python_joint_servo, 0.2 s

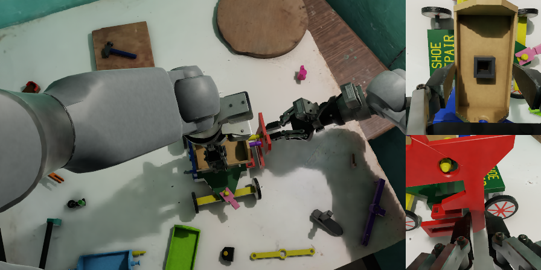R joints 14 55 -75 64 59 15 -59, 495 17 64, -20 84 -50, 97 23 0, 17. L joints 106 70 -53 -108 -94 20 24, 425 117 134, 5 -21 -98, -97 -24 0, 64. Camera 183 140 922, 33 2 -94, 6 -100 0
right.servo_j([0.241, 0.965, -1.313, 1.110, 1.035, 0.269, -1.038])
right.gripper.move(0.017)
left.servo_j([1.846, 1.222, -0.928, -1.892, -1.644, 0.353, 0.411])
left.gripper.move(0.064)

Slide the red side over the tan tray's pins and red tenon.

right.servo_j([0.240, 0.973, -1.315, 1.113, 1.032, 0.269, -1.037])
right.gripper.move(0.000)
left.gripper.move(0.023)
